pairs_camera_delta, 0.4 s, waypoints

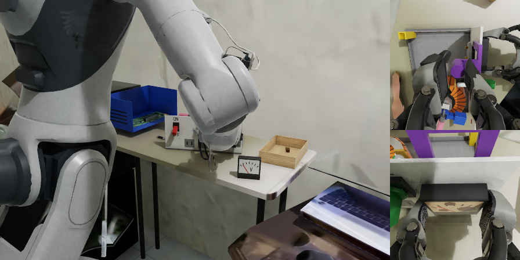R 103 24 1119, 16 10 98, 98 7 -17, 69. L 114 -94 1131, 42 88 22, -18 32 -93, 16. Camera 445, 0 -95 -32

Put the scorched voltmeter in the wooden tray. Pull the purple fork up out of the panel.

R: position x=-2 y=+8 z=-37 rotation rx=-0.9 ry=+0.3 rz=+0.5 grip=-41 | L: position x=+0 y=+0 z=+0 grip=-16
